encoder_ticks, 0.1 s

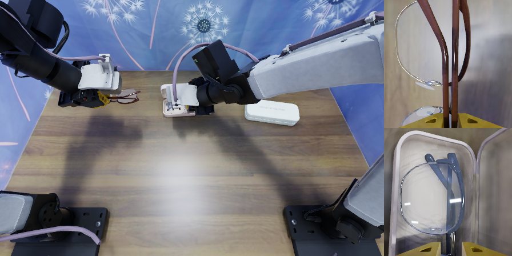R joints 42 110 60 -2 -7 -59, 330 18 45, 38 51 -77, 86 10 49, 12. L joints -6 81 58 -53 20 82, 278 228 129, 20 -35 -91, -98 -3 -21, 7. Camera -14 12 498, 48 -1 -87, -1 -100 0
2529,3300,2736,2027,1974,1372,12,1982,2965,2707,1446,2270,2982,7

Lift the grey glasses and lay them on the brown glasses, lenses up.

2520,3316,2737,2045,1973,1367,11,1982,2965,2707,1446,2270,2982,2
